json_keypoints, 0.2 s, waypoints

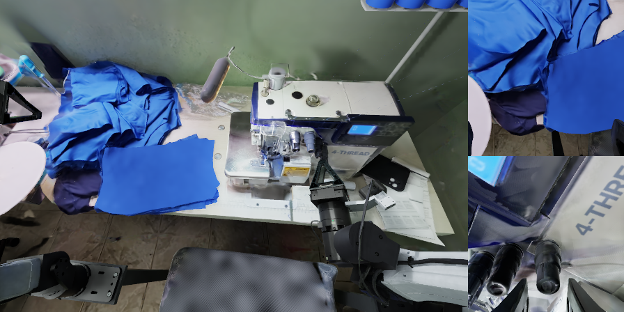R 277 -174 157, 100 3 0, 1 -52 -85, 29. L 268 451 318, 45 2 -89, 2 -100 -2, 98. Camera 56 6 575, 50 7 -86, 9 -100 -3
{"right": {"points": [157.5, -177.5, 157.7, 277.2, -161.6, 178.2, 277.7, -187.1, 136.5]}, "left": {"points": [214.1, 448.6, 425.2, 269.1, 392.3, 317.0, 266.7, 510.4, 318.9]}}

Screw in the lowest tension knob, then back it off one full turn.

{"right": {"points": [163.7, -176.5, 156.6, 283.7, -163.4, 177.0, 283.7, -187.4, 135.4]}, "left": {"points": [214.1, 448.6, 425.3, 269.2, 392.3, 317.2, 266.9, 510.4, 319.1]}}
